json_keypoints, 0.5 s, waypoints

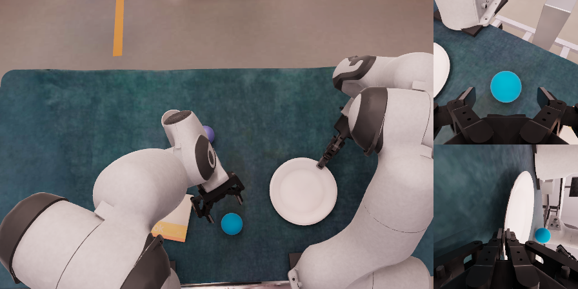R 319 -296 32, -66 56 -50, -38 32 87, 3. L 181 12 98, -56 -32 -77, -49 87 0, 85. Camera 29 45 1151, 31 -2 -95, -6 -100 0
{"right": {"points": [398.7, -363.0, 91.5, 323.6, -299.6, 21.8, 314.7, -292.1, 42.0]}, "left": {"points": [248.5, 49.9, 189.5, 155.5, 57.5, 97.7, 207.4, -33.5, 97.4]}}

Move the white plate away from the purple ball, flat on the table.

{"right": {"points": [410.1, -372.6, 100.0, 344.9, -317.5, 7.5, 316.1, -293.3, 73.4]}, "left": {"points": [230.6, 38.4, 147.1, 137.2, 46.0, 55.5, 189.1, -45.2, 55.1]}}
